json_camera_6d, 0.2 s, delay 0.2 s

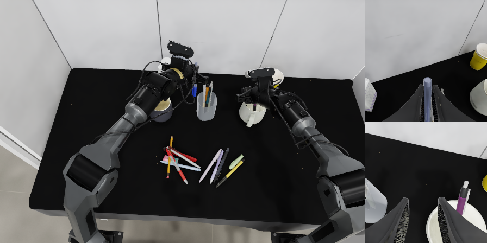R 226 -107 900, -20 -29 93, 97 -18 16, 28. L 38 -168 826, 45 -37 81, 87 36 -32, 7. Camera 900, 1 -48 -88
{"right": {"position": [0.226, -0.107, 0.900], "rotation": [-0.127, -0.939, -0.319, 0.971, -0.184, 0.156], "gripper": 0.028}, "left": {"position": [0.038, -0.168, 0.826], "rotation": [0.172, -0.855, -0.489, 0.874, 0.361, -0.324], "gripper": 0.007}}

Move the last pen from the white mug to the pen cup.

{"right": {"position": [0.259, -0.111, 0.905], "rotation": [-0.121, -0.967, -0.222, 0.982, -0.150, 0.118], "gripper": 0.032}, "left": {"position": [0.068, -0.163, 0.828], "rotation": [0.205, -0.841, -0.501, 0.850, 0.407, -0.334], "gripper": 0.000}}
